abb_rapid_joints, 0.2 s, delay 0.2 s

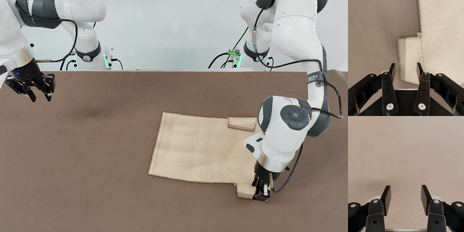R joints -7 -16 1 -130 0 115 -6, 466 -444 204, 0 1 -100, 4 -100 -1, 46. L joints -16 35 0 -89 -1 135 90, 727 255 30, 15 -4 -99, -97 20 -15, 47. Camera 1050 -41 877, -60 3 -80, 3 100 2
T_ROB_R: MoveAbsJ [-6.7,-15.7,1.3,-130.0,0.2,114.7,-6.1], vmax, fine, tool0;
T_ROB_R: g_MoveTo 46.4;
T_ROB_L: MoveAbsJ [-16.4,35.0,-0.3,-88.8,-1.5,134.7,89.7], vmax, fine, tool0;
T_ROB_L: g_MoveTo 46.6;

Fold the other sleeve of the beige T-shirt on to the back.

T_ROB_R: g_MoveTo 46.0;
T_ROB_L: MoveAbsJ [-16.7,36.2,-0.1,-88.5,-1.2,136.8,89.3], vmax, fine, tool0;
T_ROB_L: g_MoveTo 46.2;
